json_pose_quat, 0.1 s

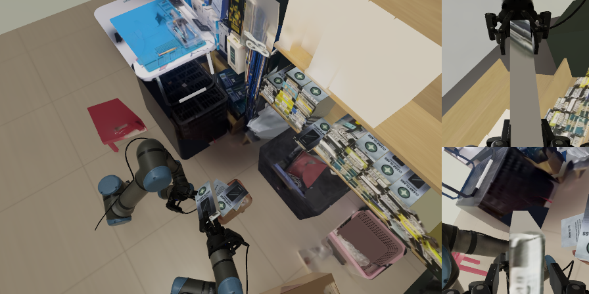R 325 -94 441, 30 83 -47, 41 -56 -72, 54. L 341 35 349, 41 -60 69, 41 -55 -73, 31. Camera 249 -277 1462, 26 36 -90, 82 -57 0
{"right": {"position": [0.325, -0.094, 0.441], "rotation": [0.456, -0.850, -0.111, -0.239], "gripper": 0.054}, "left": {"position": [0.341, 0.035, 0.349], "rotation": [0.282, -0.112, 0.379, -0.874], "gripper": 0.031}}

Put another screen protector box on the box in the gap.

{"right": {"position": [0.327, -0.091, 0.439], "rotation": [0.460, -0.848, -0.110, -0.239], "gripper": 0.015}, "left": {"gripper": 0.000}}
